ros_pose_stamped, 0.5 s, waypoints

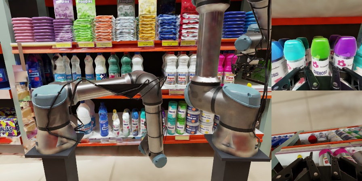R 478 -629 683, 38 -8 -92, 12 99 -4, 50. L 579 -79 319, 97 0 -26, -1 -100 -2, 61. Camera -553 -1 866, 97 5 -25, 4 -100 -2
right_pose: {position: {x: 0.4779, y: -0.6287, z: 0.6830}, orientation: {x: 0.058, y: 0.978, z: -0.030, w: 0.197}}
right_gripper: {position: 0.0505}
left_pose: {position: {x: 0.5790, y: -0.0786, z: 0.3194}, orientation: {x: -0.794, y: 0.009, z: -0.608, w: 0.006}}
left_gripper: {position: 0.0609}

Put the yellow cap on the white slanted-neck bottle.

right_pose: {position: {x: 0.5164, y: -0.7445, z: 0.6841}, orientation: {x: 0.086, y: 0.950, z: -0.028, w: 0.298}}
right_gripper: {position: 0.0500}
left_pose: {position: {x: 0.5789, y: -0.0787, z: 0.3193}, orientation: {x: -0.794, y: 0.009, z: -0.608, w: 0.007}}
